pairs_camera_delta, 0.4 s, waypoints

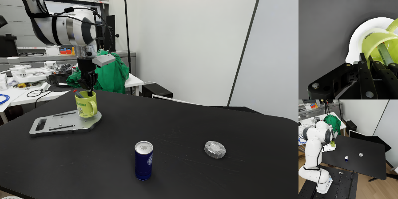R -275 -29 709, -5 91 41, -20 40 -90, 7. Camera 408, 3 -90 -43

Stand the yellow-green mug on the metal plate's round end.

position x=-5 y=+8 z=+12 rotation rx=+0.8 ry=+0.6 rz=-0.6 grip=-6
